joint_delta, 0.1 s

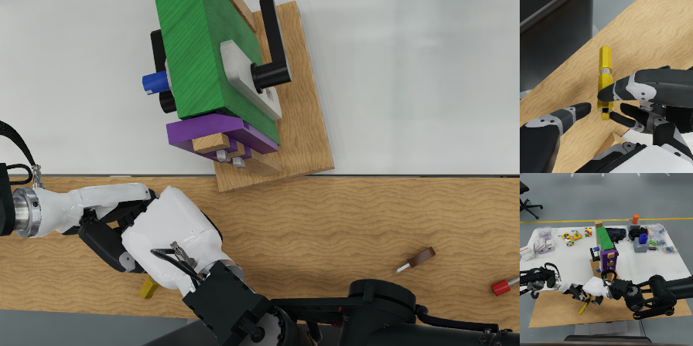R joints 66 -7 -8 100 -89 -1 -33, 249 97 139, -20 27 -94, 57 81 11, 30, tips -3 111 204, -4 161 211, -13 120 143, -34 125 144, -52 130 146. L joints -48 44 -7 -93 27 -18 25, 257 99 122, -51 -80 -31, 69 -17 -70, 38, tips 11 106 207, 12 164 212, 20 119 144, 41 125 145, 59 131 146. Camera 317 -162 859, 6 22 -97, 12 -97 -21

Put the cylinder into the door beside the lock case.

R496510493496492498491506t500501500i500500500 L500500500500500500500462t500499500i500500500m500500500
